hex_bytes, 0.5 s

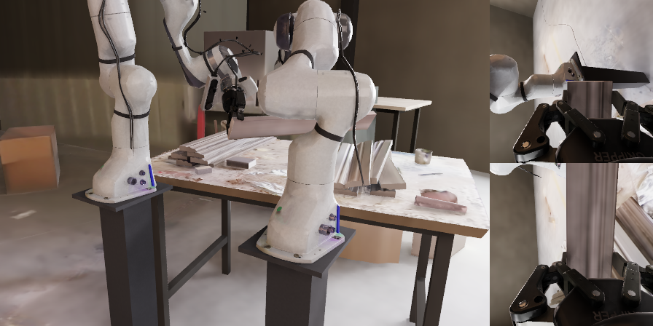R 322 227 1341, 23 48 -85, -25 87 43, 74. L -22 218 1160, 11 48 -87, -25 86 44, 74. Camera 425, 0 27 96, 100 -1 0

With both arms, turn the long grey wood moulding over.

7B8678A1499284086C9C578F6A698A9798538A29FB
